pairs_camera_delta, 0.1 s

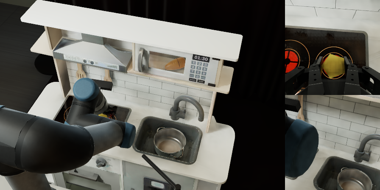R -150 67 1471, 10 30 95, 98 15 -15, 36. Camera 1140, 0 -70 -71

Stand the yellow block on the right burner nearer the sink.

position x=+2 y=+4 z=+7 rotation rx=+0.1 ry=+0.0 rz=-0.2 grip=-36
